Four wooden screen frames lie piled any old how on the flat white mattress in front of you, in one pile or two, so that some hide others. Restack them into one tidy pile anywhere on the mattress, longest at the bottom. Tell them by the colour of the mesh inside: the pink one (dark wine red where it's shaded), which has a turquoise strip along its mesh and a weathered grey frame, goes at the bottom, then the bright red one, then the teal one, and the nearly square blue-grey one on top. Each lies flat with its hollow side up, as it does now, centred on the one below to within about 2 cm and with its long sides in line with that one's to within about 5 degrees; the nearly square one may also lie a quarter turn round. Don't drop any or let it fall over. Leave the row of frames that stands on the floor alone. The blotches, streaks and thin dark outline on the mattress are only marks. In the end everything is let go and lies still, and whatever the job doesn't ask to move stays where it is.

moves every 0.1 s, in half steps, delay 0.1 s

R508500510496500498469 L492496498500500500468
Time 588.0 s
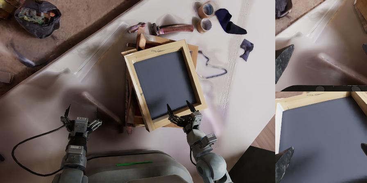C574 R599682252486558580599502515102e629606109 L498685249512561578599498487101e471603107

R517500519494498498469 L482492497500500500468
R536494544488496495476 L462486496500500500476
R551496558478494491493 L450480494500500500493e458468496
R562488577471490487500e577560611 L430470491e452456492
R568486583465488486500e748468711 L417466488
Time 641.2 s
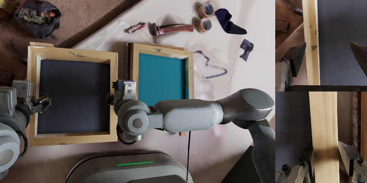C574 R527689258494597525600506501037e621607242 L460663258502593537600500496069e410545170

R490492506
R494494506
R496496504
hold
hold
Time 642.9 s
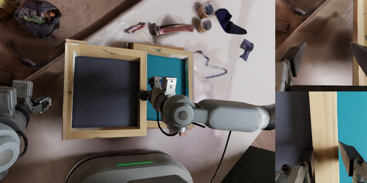C574 R562688263492596525600508499037e655592233 L460663258502593537600500496069e410545170

R634502504
R632502506e588458408
R634502506498502500490e578460402
R632504502
R634504504
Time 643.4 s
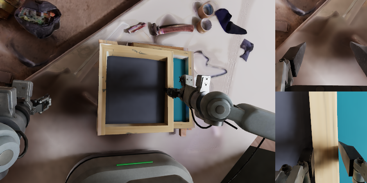C574 R595688265492597524600508499037e677580213 L460663258502593537600500496069e410545170

R636504506496504498490
R628504506496506498490
R616504507
R594514504
R580526500
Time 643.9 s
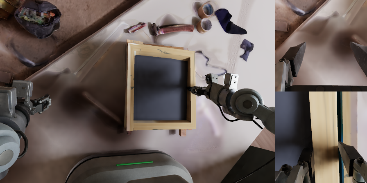C574 R624688267492597524600509498037e686569196 L460663258502593537600500496069e410545170

R554540496
R540550490
R522546489
R512540489
R508530492
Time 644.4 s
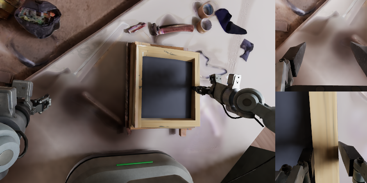C574 R633697268493597524600508497037e686569195 L460663258502593537600500496069e410545170

R506522490
R506514492
R508510492
R510506492
R510506492
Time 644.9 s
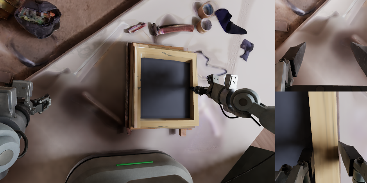C574 R633699268492597524600509497037e686570196 L460663258502593537600500496069e410545170

R510506492
R510506492
R508504494
R504502496
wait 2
R500500500500500500534
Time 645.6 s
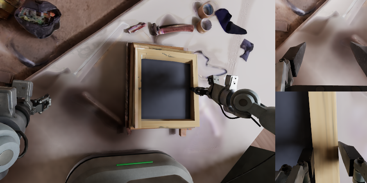C574 R634700268493597523600508497037e686570196 L460663258502593537600500496069e410545170

R500500500500500500534
R500500500500500500530
R500500500500500500512
hold
hold
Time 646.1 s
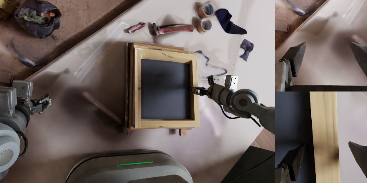C574 R634700268493597523600508497070e686570196 L460663258502593537600500496069e410545170

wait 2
R500484500
R500468500
R502446502
R500432500
R506434498
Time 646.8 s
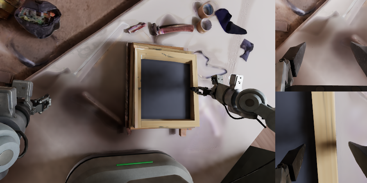C574 R634693267493597523600508496070e687567192 L460663258502593537600500496069e410545170

R508442494
R519454483
R525460477
R537470466
R544476462
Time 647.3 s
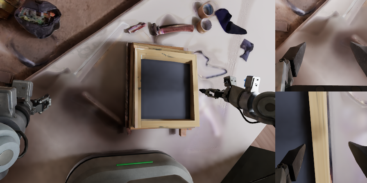C574 R639680263492597523600509496070e689559182 L460663258502593537600500496069e410545170

R552480456
R554480452
R540488460
R527494471
R509500484
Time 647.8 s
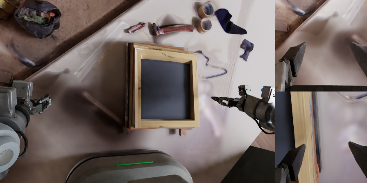C574 R650675254493597524600509496070e690551169 L460663258502593537600500496069e410545170

R504502490
R498504494
R500504494
R500504496
R500504496
R500502496
hold
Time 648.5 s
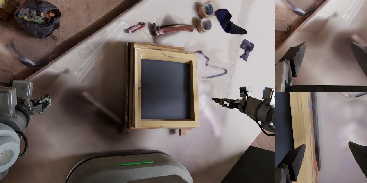C574 R651675253492597523600509496070e690551167 L460663258502593537600500496069e410545170

hold
hold
hold
hold
hold
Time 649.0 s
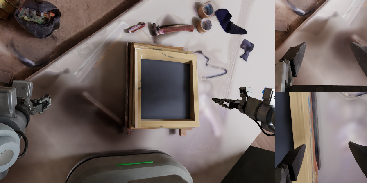C574 R651675253492597523600509496070e690551167 L460663258502593537600500496069e410545170

hold
hold
hold
hold
hold
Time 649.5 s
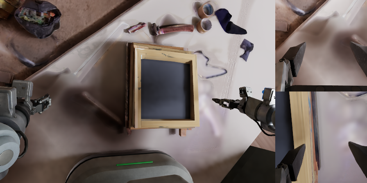C574 R651675253492597523600509497070e690551167 L460663258502593537600500496069e410545170

hold
hold
hold
hold
hold
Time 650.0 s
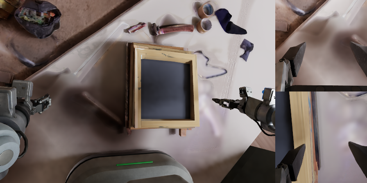C574 R651675253492597523600509497070e690551167 L460663258502593537600500496069e410545170

done
